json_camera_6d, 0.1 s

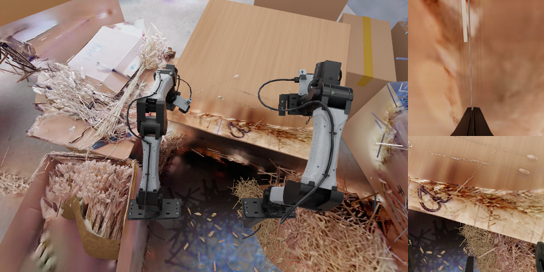R 311 -99 781, 0 -3 100, 100 2 0, 98. L -162 -139 1145, -4 43 90, -37 83 -41, 2. Camera 1455, 1 -47 -88
{"right": {"position": [0.311, -0.099, 0.781], "rotation": [0.019, -0.999, -0.032, 1.000, 0.019, 0.000], "gripper": 0.098}, "left": {"position": [-0.162, -0.139, 1.145], "rotation": [0.928, 0.350, -0.126, -0.370, 0.831, -0.415], "gripper": 0.002}}

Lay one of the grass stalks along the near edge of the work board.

{"right": {"position": [0.311, -0.099, 0.781], "rotation": [0.019, -0.999, -0.032, 1.000, 0.019, 0.001], "gripper": 0.098}, "left": {"position": [-0.160, -0.142, 1.138], "rotation": [0.926, 0.357, -0.125, -0.376, 0.833, -0.406], "gripper": 0.008}}
